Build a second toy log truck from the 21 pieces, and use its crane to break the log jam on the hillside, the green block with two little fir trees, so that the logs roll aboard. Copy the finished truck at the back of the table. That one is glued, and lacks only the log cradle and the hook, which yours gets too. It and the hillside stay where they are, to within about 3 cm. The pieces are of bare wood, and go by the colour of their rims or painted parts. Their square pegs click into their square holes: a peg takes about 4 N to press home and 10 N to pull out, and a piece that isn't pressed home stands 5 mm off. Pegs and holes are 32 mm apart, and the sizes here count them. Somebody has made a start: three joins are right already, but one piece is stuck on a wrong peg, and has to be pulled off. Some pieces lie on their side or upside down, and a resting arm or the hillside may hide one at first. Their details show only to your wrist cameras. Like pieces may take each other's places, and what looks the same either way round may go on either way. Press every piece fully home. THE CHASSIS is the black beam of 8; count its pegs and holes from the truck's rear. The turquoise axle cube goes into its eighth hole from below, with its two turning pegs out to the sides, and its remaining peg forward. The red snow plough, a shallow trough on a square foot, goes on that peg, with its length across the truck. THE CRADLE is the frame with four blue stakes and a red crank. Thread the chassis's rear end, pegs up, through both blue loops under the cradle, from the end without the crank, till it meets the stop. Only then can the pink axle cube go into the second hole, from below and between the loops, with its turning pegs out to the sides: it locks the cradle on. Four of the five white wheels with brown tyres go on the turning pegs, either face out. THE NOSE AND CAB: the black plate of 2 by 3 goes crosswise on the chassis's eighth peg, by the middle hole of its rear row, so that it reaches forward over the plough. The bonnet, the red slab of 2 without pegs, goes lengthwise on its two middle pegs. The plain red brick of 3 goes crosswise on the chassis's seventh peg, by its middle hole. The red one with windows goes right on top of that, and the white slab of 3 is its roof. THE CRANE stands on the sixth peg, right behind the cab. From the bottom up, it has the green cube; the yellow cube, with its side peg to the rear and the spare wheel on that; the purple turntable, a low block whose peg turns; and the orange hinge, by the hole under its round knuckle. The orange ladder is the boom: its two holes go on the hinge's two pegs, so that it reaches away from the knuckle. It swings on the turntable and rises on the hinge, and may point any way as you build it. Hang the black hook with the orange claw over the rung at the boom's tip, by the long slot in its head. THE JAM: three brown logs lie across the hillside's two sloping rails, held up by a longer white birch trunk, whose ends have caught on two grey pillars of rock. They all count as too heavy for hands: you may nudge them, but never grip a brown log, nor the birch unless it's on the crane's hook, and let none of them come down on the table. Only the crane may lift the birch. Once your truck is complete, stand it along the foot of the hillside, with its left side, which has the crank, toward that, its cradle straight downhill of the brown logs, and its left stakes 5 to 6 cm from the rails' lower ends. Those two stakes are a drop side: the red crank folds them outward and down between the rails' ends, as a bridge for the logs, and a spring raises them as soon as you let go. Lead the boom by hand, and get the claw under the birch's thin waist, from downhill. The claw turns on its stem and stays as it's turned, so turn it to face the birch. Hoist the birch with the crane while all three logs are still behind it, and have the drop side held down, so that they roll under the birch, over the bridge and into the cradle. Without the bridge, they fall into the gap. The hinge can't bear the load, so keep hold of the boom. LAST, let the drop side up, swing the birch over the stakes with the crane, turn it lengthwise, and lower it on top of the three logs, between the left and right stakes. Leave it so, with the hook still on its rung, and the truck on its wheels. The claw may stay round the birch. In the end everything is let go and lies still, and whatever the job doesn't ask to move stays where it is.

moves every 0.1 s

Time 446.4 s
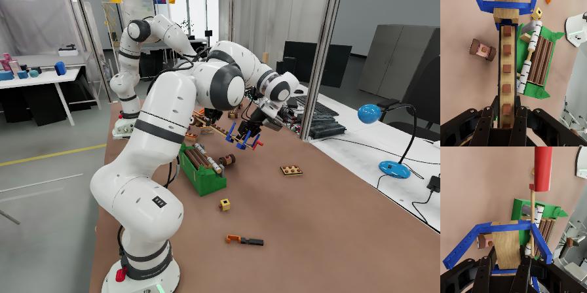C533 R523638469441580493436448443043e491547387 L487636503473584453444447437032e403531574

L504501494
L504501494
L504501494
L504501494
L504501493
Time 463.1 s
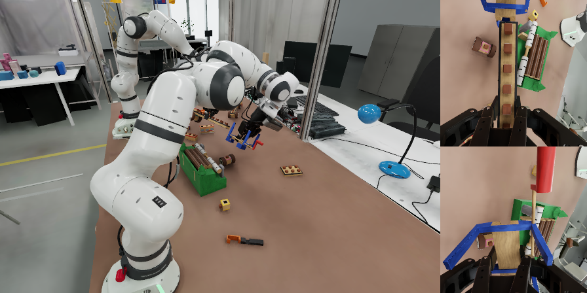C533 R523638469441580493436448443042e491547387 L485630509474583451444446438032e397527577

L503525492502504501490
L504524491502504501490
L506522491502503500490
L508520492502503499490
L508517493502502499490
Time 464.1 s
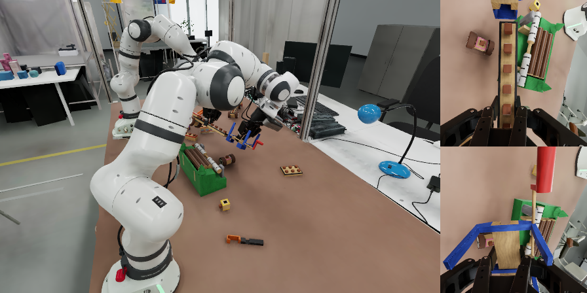C533 R523638469441581493436448443042e491547387 L484638506470583453442445440032e403530576

L511508493
L511508494
L511508494
L510508495
L509509496
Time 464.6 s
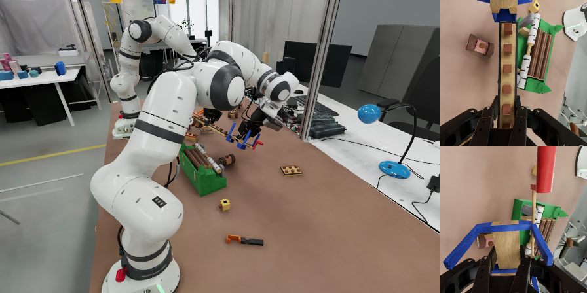C533 R523638469441580493436448443042e491547387 L485638505470583453442445440032e404531575

L508509496
L508508497
L508508497
L507508497
L507508497
L507508497
L507508497
L507508497
L506507496
L505505497
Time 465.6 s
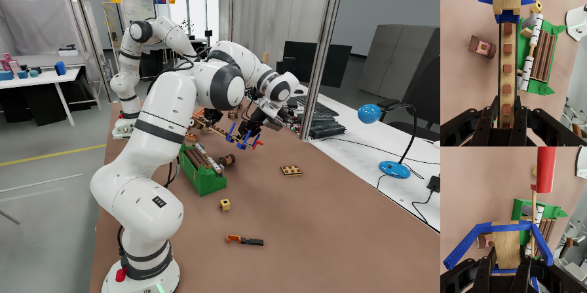C533 R523638469441580493436448443042e491547387 L486640504471584454441446440032e405532575

L503502498
hold
hold
L500499501
L500499502
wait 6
L500499502
L501498502
L501498502
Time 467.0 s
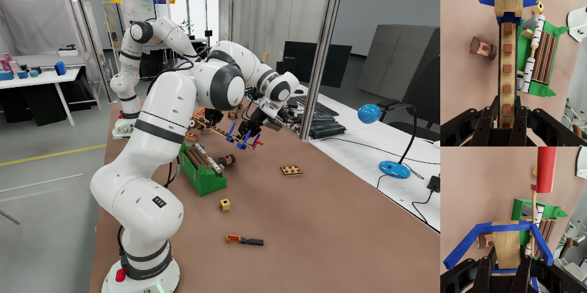C533 R523638469441580493436448443042e491547387 L487640504471584454441447439032e406532575

L500499502
L499499501
hold
L500499500
L502500499
L503500498
L503500497
L503501496
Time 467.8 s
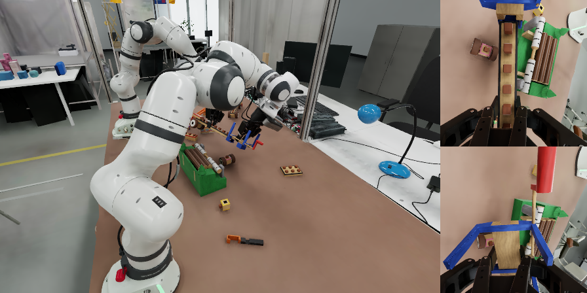C533 R523638469441580493436448443042e491547387 L488639504472584454441447439032e406532575

L503501495
L503502494
L503502493
L503502492
R498499501 L503501492
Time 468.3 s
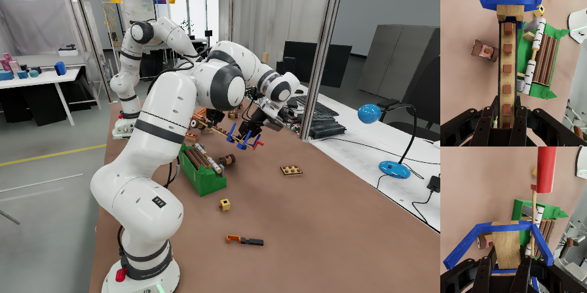C533 R524638468441581493436448444042e491547387 L489640504472584454441447439032e406533574

R498499501 L504501491
R497499502 L504501490
R497499502 L504501491
R497498503 L504500491
R496498503 L503500492
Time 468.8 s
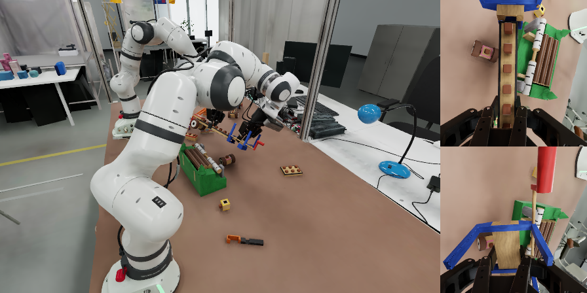C533 R524638468442581492436448444042e491547386 L489640503472585455441448438032e407534574

R496498503 L503500492
R496498503 L503500492
R496498503 L503500492
R496498503 L503500492
R496498503 L503500492
R496498503 L503500493
R496498504 L503500495
R496498504 L503500495
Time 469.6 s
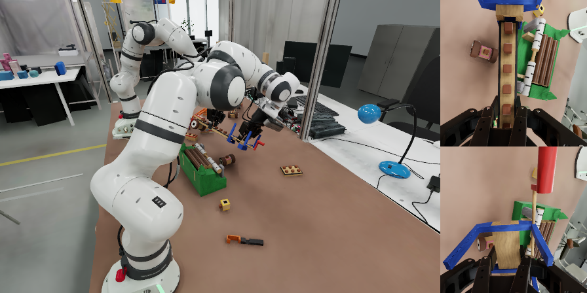C533 R524638468442581492436448444042e491547386 L490640502471584455441447439032e408534574

R496498505 L502499495
R495498505 L502499495
R495498505 L502499495
R495498505 L502499495
R495498505 L502499495
R495498505 L502499496
R495498505 L502499496
R495498505 L502499496
R495498505 L502499496
R495498505 L499499499
R495498505 L496499502
R495498505 L494499504
R495498505 L492499506
R495498505 L492499506
R496498505 L490499508
R496498505 L488499510
R496498504 L487498511
R497498504 L487498512
R498498503 L488498512
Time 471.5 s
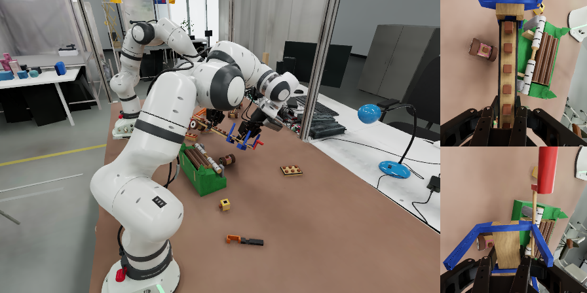C533 R523638468442581492436448443042e491547387 L489640503470584455442447439032e408534574

R499498502 L489498511
R500499502 L490499510
L491499510
L491499509
R502500499 L492500507
